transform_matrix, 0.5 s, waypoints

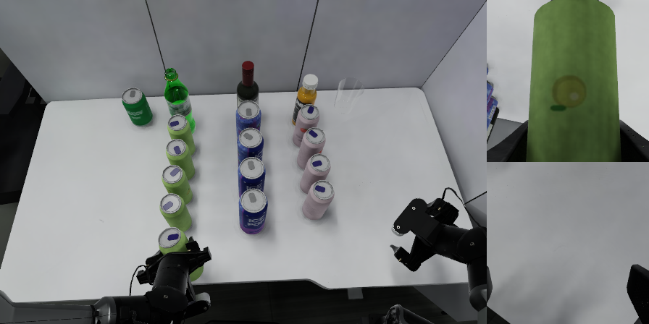R 198 -353 147, 43 5 -90, 70 -65 30, 99. L 169 149 140, 65 8 -76, -27 95 -13, 57. Camera -3 11 870, 46 -1 -89, -2 -100 0
right matrix: 0.573 0.700 0.426 0.198 0.759 -0.650 0.047 -0.353 0.309 0.296 -0.904 0.147; gripper: 0.099
left matrix: -0.714 -0.269 0.646 0.169 -0.289 0.954 0.077 0.149 -0.637 -0.132 -0.759 0.140; gripper: 0.057

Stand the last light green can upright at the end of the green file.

right matrix: 0.574 0.700 0.425 0.198 0.759 -0.650 0.045 -0.353 0.308 0.296 -0.904 0.147
left matrix: -0.496 -0.114 0.861 0.188 -0.060 0.993 0.097 0.173 -0.866 -0.003 -0.499 0.123; gripper: 0.041
